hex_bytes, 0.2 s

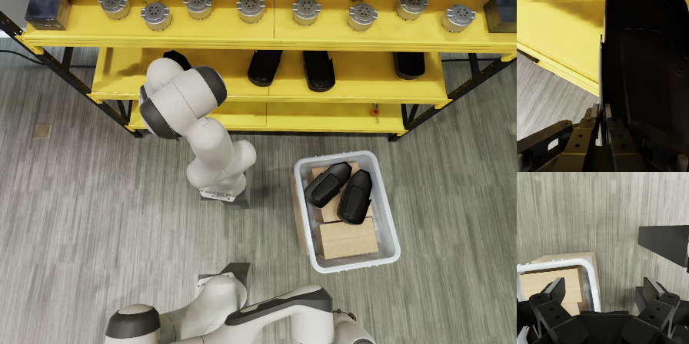R 217 937 -252, 0 100 -2, -100 0 -2, 85. L -401 1109 662, -24 92 32, 89 7 45, 5. Camera 1648, 0 97 23, 100 0 0

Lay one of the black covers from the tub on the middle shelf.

8008008008008008000058C571A8B88128297A6FEA
